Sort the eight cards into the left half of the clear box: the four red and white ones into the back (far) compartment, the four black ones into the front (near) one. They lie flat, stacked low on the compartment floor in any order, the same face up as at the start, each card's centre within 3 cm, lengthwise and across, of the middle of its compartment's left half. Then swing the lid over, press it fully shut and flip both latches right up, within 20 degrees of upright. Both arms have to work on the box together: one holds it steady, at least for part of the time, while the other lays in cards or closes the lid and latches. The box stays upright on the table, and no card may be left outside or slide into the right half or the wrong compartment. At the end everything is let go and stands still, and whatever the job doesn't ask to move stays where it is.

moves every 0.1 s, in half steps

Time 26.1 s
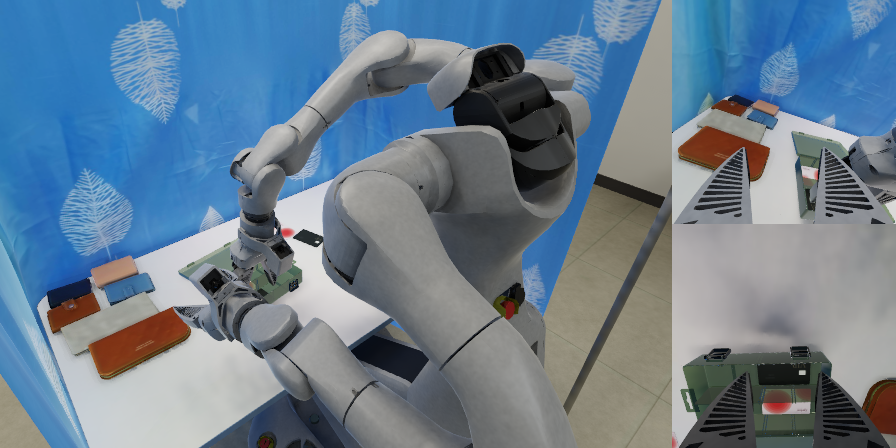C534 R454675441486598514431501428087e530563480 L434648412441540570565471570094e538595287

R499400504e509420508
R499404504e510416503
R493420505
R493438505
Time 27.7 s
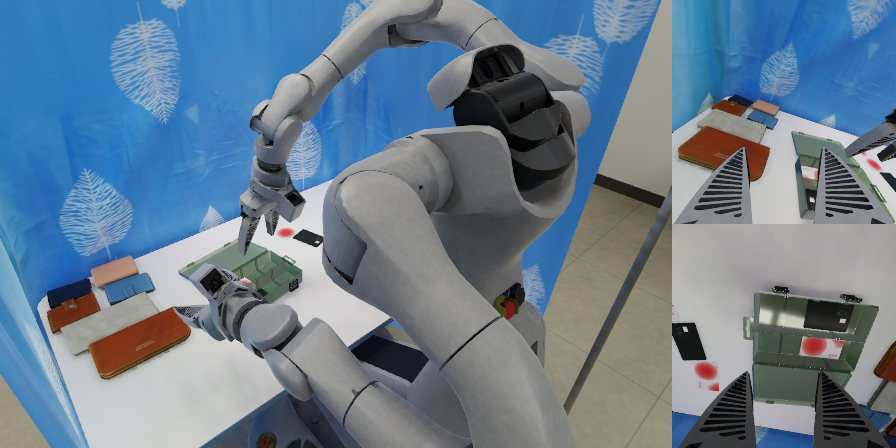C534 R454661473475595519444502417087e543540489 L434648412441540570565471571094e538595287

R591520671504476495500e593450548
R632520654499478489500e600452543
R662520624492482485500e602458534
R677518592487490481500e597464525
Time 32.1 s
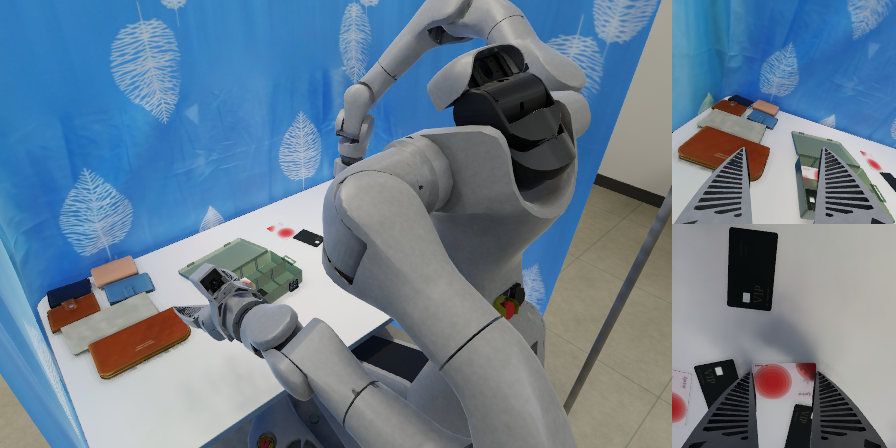C534 R505686508491599504463500407079e571542503 L434648412441540570565471571094e538595287

R496500502500500500495
R497500500500500500495
R497500500500500500495
R500502497500500500505
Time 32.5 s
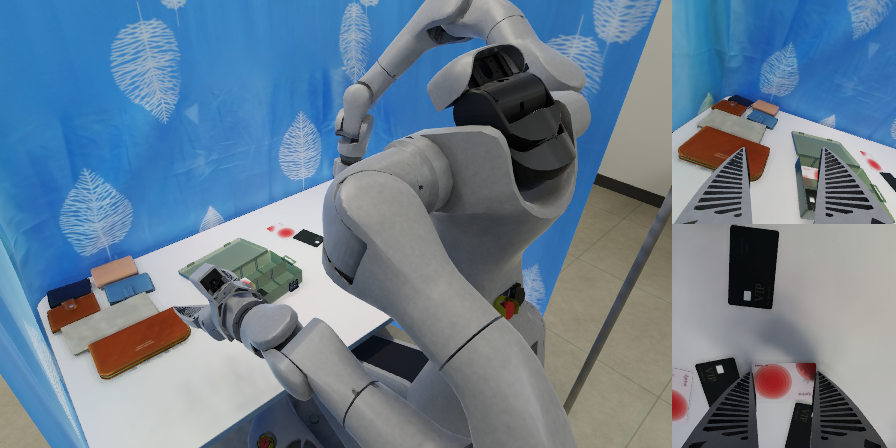C534 R505686509491599504463501407079e571541503 L434648412441540570565471571094e538595287

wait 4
R491474492
R483448486
R457430467500502500500
R440428450502504501500
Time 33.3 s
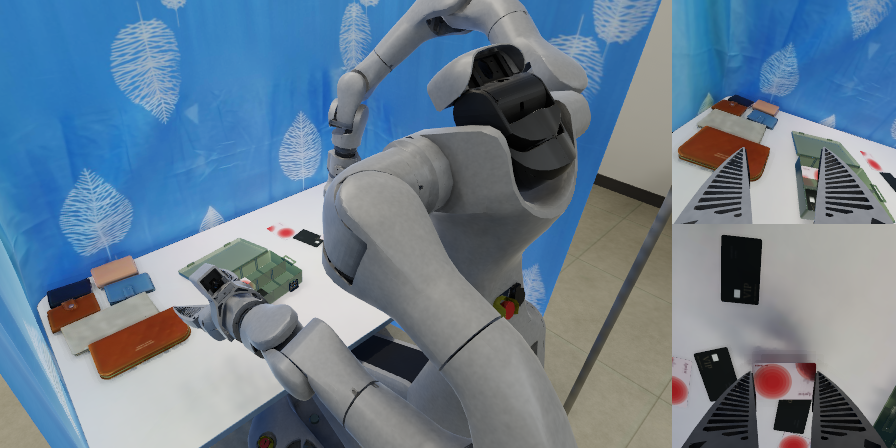C534 R500677503491599504461500408079e568537501 L434648412441540570565471571094e538595287

R418454430502510501500
R405480417500514500500
R395498414500514500500
R396504409501516498500
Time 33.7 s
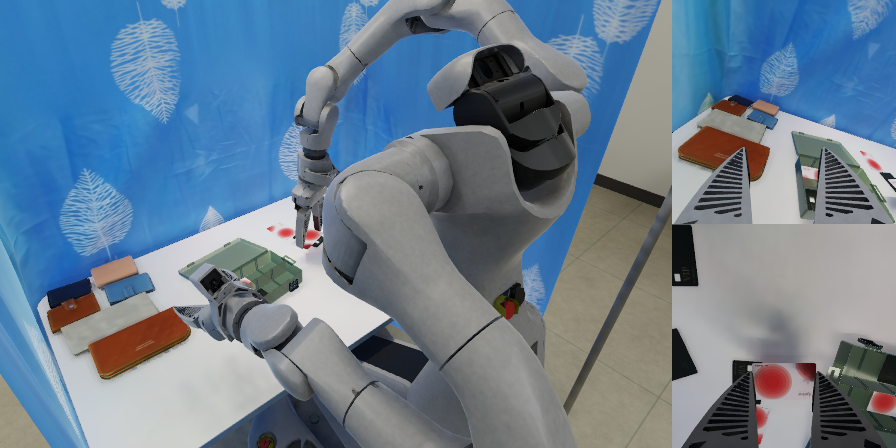C534 R483672489491599504453499412079e556536496 L434648412441540570565471571094e538595287

R394506408503516500500
R396508407503516500500
R396508407500516500500
R394506405500516500500
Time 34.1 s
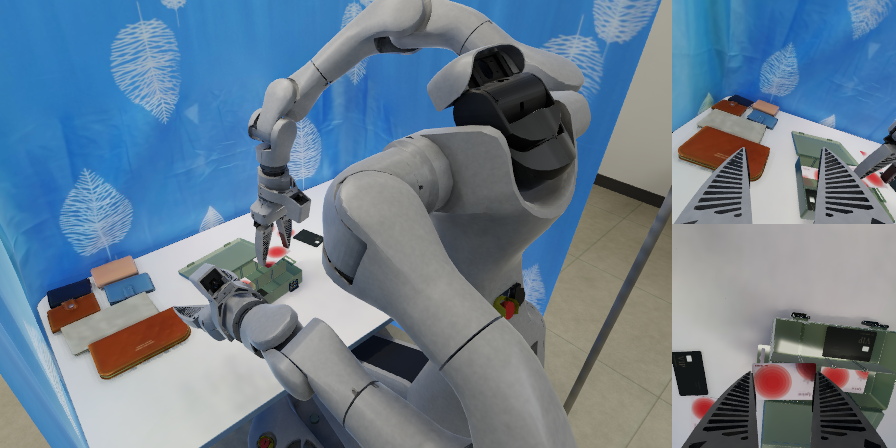C534 R459672469492599506441500420079e536545484 L434648412441540570565471571094e538595287

R402506409500516500500
R409508413500514500500
R434508436500510500500
R455506451e474564465
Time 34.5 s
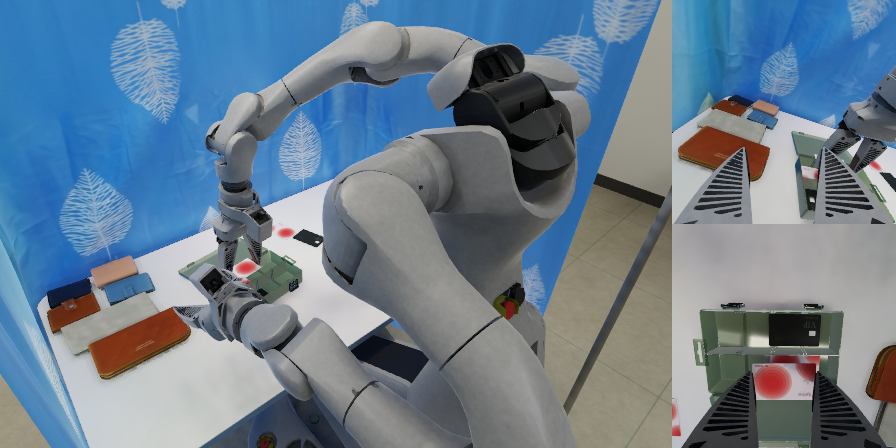C534 R443672454492599508434500425079e525557472 L434648412441540570565471571094e538595287

R479504475e490542487
R498508493
hold
hold
